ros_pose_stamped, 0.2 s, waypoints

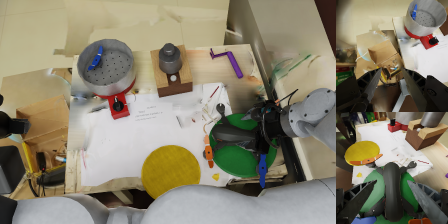R 295 -361 67, 24 58 -78, 93 -37 1, 74. L 343 220 139, 40 -8 -91, -21 -98 0, 47. Camera -19 -193 876, 44 3 -90, -8 -99 -7
right_pose: {position: {x: 0.2950, y: -0.3611, z: 0.0671}, orientation: {x: -0.778, y: -0.531, z: -0.280, w: 0.184}}
right_gripper: {position: 0.0736}
left_pose: {position: {x: 0.3425, y: 0.2204, z: 0.1393}, orientation: {x: 0.973, y: -0.102, z: 0.206, w: 0.022}}
left_gripper: {position: 0.0472}

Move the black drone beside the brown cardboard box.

right_pose: {position: {x: 0.2941, y: -0.3612, z: 0.0484}, orientation: {x: -0.779, y: -0.531, z: -0.277, w: 0.185}}
right_gripper: {position: 0.0743}
left_pose: {position: {x: 0.3426, y: 0.2204, z: 0.1394}, orientation: {x: 0.973, y: -0.102, z: 0.206, w: 0.022}}
left_gripper: {position: 0.0482}
